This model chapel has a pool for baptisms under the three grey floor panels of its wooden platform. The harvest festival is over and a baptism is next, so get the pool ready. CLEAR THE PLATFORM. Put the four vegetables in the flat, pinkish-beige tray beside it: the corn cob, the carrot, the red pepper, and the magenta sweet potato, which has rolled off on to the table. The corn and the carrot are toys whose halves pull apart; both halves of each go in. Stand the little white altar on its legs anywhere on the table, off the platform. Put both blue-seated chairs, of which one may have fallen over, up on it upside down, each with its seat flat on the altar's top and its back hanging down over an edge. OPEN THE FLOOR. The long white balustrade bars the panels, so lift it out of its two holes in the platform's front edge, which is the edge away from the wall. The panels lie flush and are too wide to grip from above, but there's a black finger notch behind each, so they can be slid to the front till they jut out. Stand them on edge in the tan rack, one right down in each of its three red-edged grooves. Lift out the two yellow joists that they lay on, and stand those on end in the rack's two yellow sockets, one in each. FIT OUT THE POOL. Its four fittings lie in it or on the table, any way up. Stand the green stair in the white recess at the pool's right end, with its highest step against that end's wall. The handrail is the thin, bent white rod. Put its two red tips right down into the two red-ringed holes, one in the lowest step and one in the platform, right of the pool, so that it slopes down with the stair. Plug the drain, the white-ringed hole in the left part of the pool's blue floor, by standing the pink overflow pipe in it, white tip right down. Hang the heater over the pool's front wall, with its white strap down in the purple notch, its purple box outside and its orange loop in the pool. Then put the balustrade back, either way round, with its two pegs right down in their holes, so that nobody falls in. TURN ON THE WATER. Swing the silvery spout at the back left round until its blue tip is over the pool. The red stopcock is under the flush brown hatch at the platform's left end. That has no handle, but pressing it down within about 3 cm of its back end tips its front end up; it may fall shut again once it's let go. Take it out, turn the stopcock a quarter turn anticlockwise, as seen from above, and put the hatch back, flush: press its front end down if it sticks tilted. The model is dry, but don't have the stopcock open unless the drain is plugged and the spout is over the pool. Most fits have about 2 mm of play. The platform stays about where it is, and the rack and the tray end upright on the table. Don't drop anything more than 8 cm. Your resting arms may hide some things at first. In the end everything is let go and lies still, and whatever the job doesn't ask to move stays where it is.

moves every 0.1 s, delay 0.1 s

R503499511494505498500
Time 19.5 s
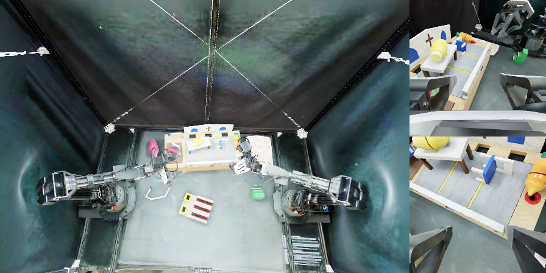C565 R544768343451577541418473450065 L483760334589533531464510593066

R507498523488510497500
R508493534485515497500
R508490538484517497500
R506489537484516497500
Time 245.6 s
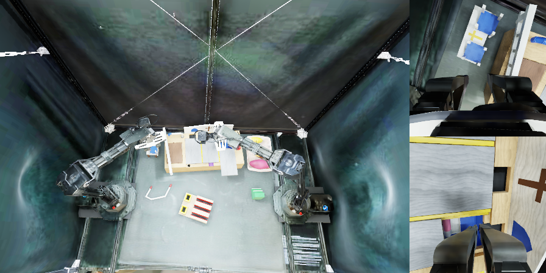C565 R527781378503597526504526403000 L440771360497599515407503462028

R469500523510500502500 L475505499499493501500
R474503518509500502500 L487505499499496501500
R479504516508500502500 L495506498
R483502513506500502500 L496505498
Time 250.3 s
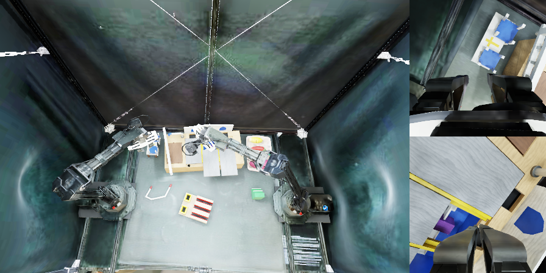C565 R505780373490596525562526426000 L432772359495599514410502455028

R486500512505479501500
R487500513505479501500
R487499513505479501500
R488500513504479501500
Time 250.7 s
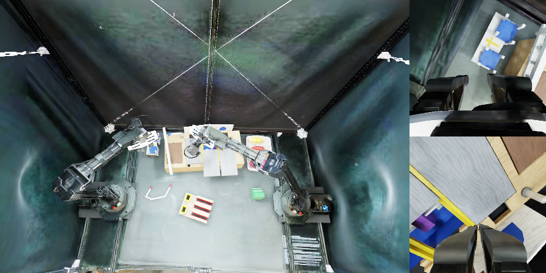C565 R501780376482595526580529448000 L432772359495599514410502455028

R487499512504479501500
R487500512505479501500
R487499512505479502500
R487499513505479502500
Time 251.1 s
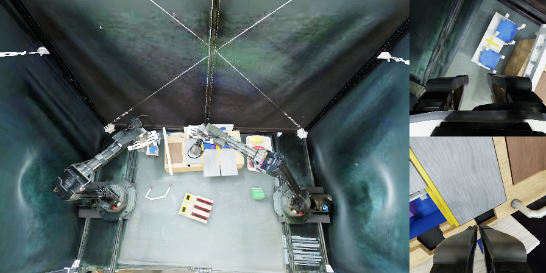C565 R496780379475593525591532473000 L432772359495599514411502455028

R487499513504479502500
R488504512504480501500
R489509511504482501500
R494508508503489501500
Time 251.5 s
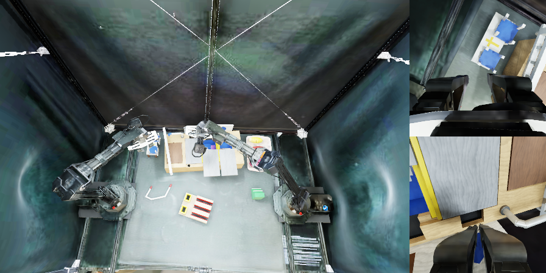C565 R492781382467592523594534500000 L432772359495599514411502455028

R497509506501495501500
R499509504
R500512503
R502513503
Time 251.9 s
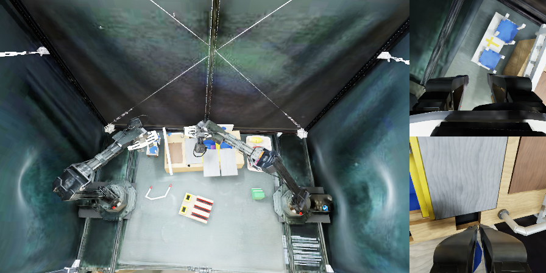C565 R490784383464591522593535508000 L432772359495599514411502455028

R503513502
R503513502
R503513502
R503511502
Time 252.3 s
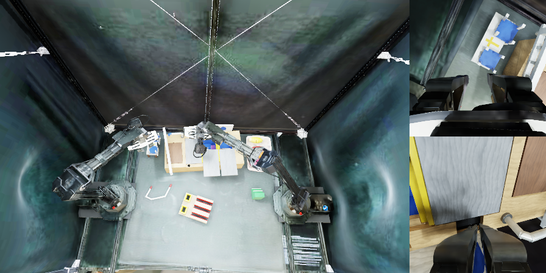C565 R490786383464591522593535508000 L432772359495599514411502455028

R503509502
R503508502
R503506502
R504506502
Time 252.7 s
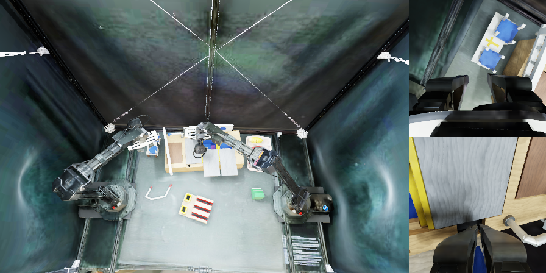C565 R490788383464591522593535508000 L432772359495599514411502455028

R503505502
R503505502
R503505502
R503505502
R504505503
R503503502
R502502501
hold
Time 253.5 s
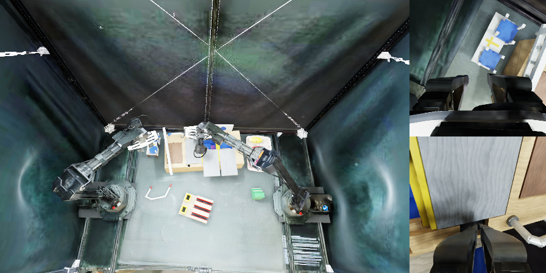C565 R491789383465591522594535507000 L432772359495599514411502455028

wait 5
R501501489497500500500
R501500476494500500500
R501498466492499500500
R500497460491499499500
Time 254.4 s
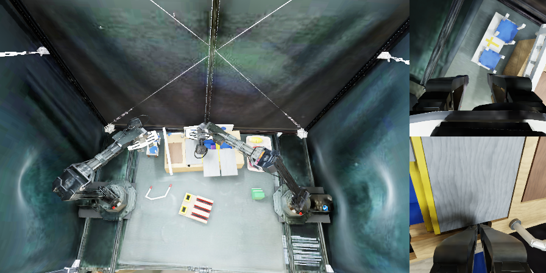C565 R492789381464592519593535506000 L432772359495599514411502455028

R498499455491499499500
R497500453491498499500
R496499457492498499500
R495499462493498500500
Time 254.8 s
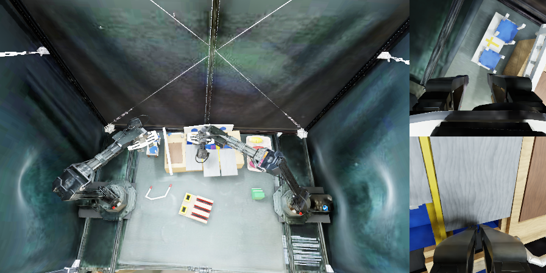C565 R494789372465593511594535502000 L432772359495599514411502455028

R495499471495498500500
R495499478497498500500
R497481488 L506481497501505502500
R498464493 L512463494502510505500
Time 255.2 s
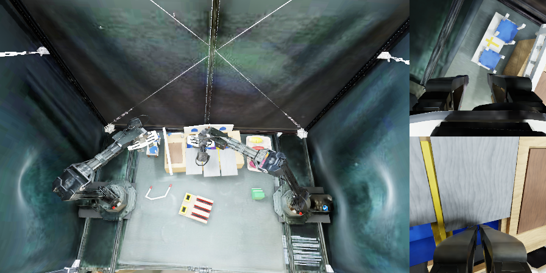C565 R494789367466594506594534500000 L432772359495599514410501456028

R509458500500502500500 L518465491503514506500
R520460507501505502500 L520476490504515507500
R528464512501506502500 L519486491504514507500
R535469516501507502500 L518492491504514507507
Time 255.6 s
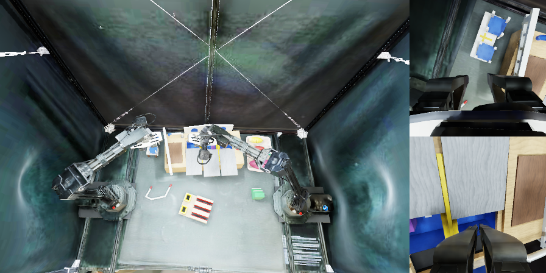C565 R498780367467594505594533499000 L437763356489598517405495469028

R536472515501508501500 L518494492504514506507
R535472513501507502500 L518496492504514507500
R535473512500507502500 L519496492504514507505
R536474513500507501500 L520496492504515507505
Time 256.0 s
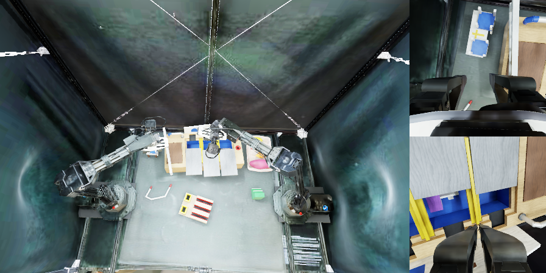C565 R510773372468594508594533491000 L443762353484596523402487484035

R536475513501507501500 L519496492504515507500
R536476512501506501500 L519496492504514507500
R536476512501506501500 L519496492504514507500
R536476512501506501500 L519496492504514506500
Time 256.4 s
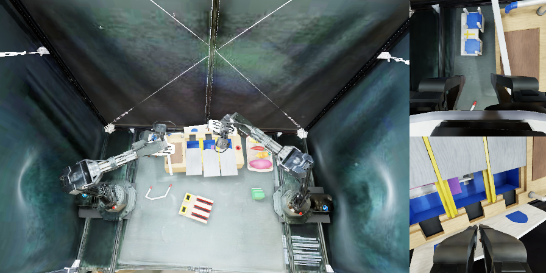C565 R522767378468594511593534483000 L449762350480593529402479501039

R524483507500504501500 L522495489505517508506
R510489501 L525495488505519509506
R501494498 L528495486505521510507
R499495496 L528495486505521510500
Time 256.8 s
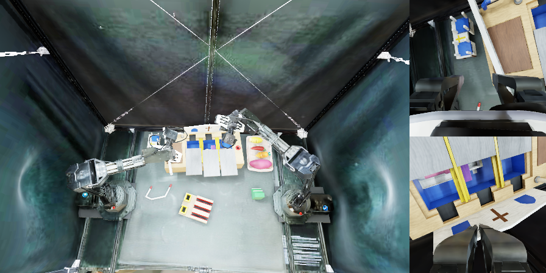C565 R530763381468594513592534478000 L457762346477590537407468519044

R499495497 L528495486506520510506
R499495497 L528495486506520509500
R499495497 L528495486506520509505
R499495497 L528495486505520510500
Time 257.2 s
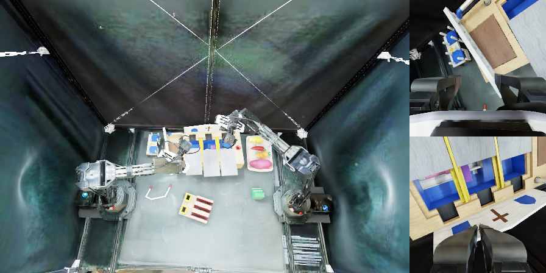C565 R530763381468594513592534478000 L466762341476584548420455539051

R499496497 L528494486505520510505
R499497498 L528494486506520509500
R499498499 L528494486506521509505
L528494485506521509500
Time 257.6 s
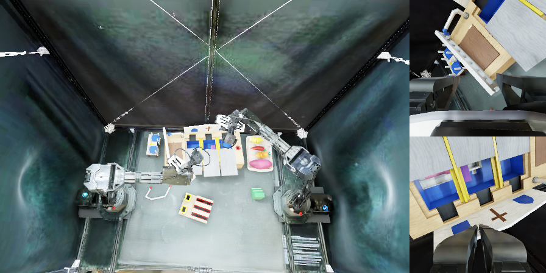C565 R530762381468594513591534479000 L475762336478579558439443555056

L528493485505520509506
L529493485505520509500
L529493486505520508505
L529493485505520508500
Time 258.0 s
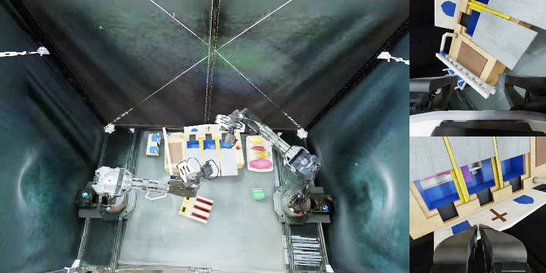C565 R530762381468594513591534479000 L485762331483573566463433564063

L528496485505520508500
L529499485505520508500
L522513488504515505500
L516521492503510502500
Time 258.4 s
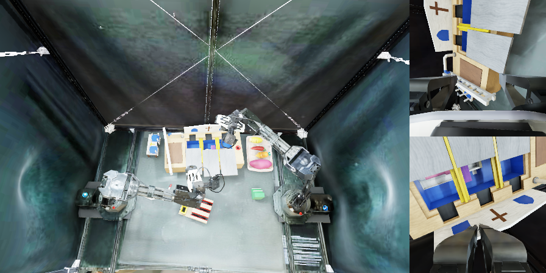C565 R530762381468594513591534479000 L494764326491568573488427567064

L509524495502506501500
L505519497502503500500
L502515498
L501512498
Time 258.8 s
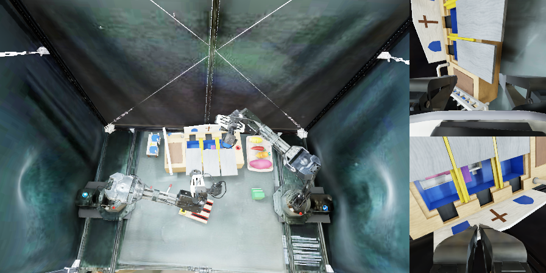C565 R530762381468594513592534479000 L497773325494567574495425566064

L501510498
L500508498
L500506498
L500504499
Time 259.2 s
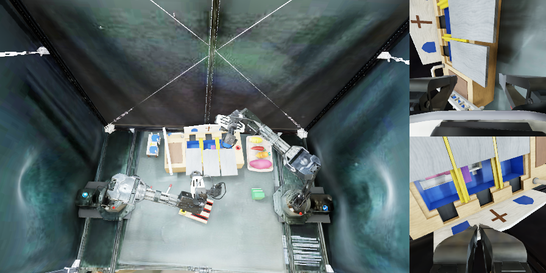C565 R530762380468594513592534479000 L497778325494566575495425566064

L500504499
L500504499
L500503499
hold
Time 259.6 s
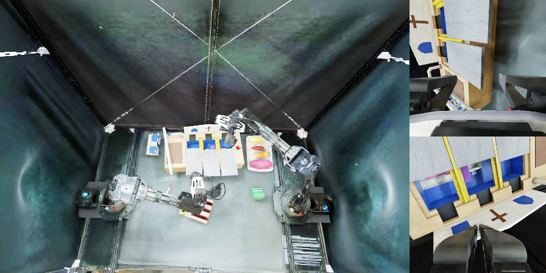C565 R530761380468594513592534479000 L497781325494566575495425566064

L500497499
L501496499
L500496499
L500495499
L500495499
L500495499
L500495499
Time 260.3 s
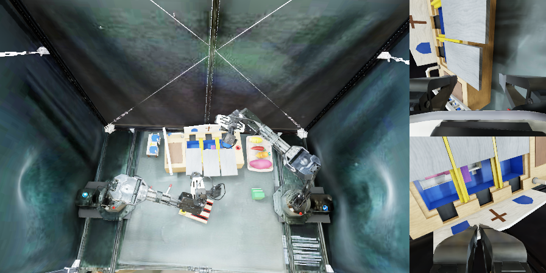C565 R530761381468594513591534479000 L497782325494566575496425566064

L500495499
L500495499
L500496499
L500496500
L501497500
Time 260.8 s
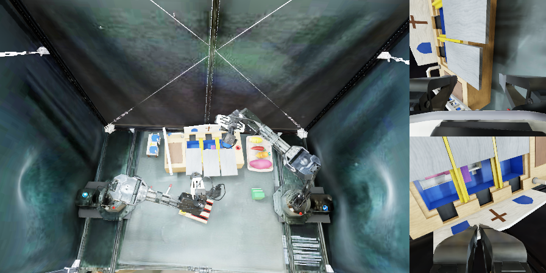C565 R530761381468594513591534479000 L497781324495566575495425566064

hold
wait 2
L499504510
L497508519
L498507518
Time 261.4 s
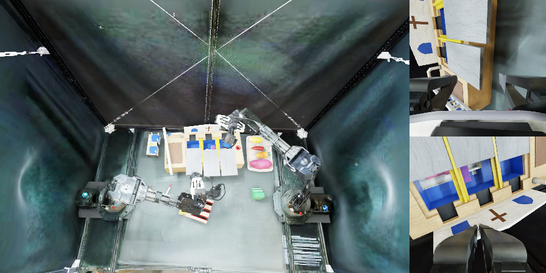C565 R530761381468594513591534479000 L497782325496566575495425566064

L498508519
L498510517
L498510516
L498508512
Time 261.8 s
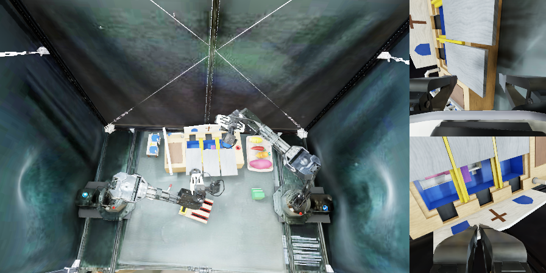C565 R530761381468594513591534479000 L497784330496566575495425566065

L499508510
L499509509
L499510510
L498511510
